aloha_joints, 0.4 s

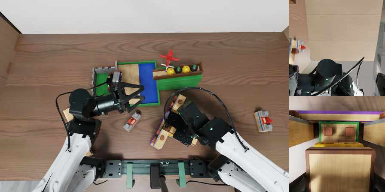R joints 38 65 38 -48 -7 -24, 165 -100 97, 15 26 -96, 88 -47 1, 63. L joints -10 61 29 33 65 -90, 251 56 305, 28 -96 1, 1 1 100, 89. Camera 60 37 806, 34 2 -94, 0 -100 -2
[-0.181, 1.071, 0.499, 0.568, 1.126, -1.574, 0.98, 0.660, 1.133, 0.670, -0.830, -0.117, -0.427, 0.69]

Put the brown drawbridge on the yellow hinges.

[-0.181, 1.071, 0.499, 0.568, 1.126, -1.574, 0.99, 0.656, 1.157, 0.668, -0.828, -0.124, -0.408, 0.54]
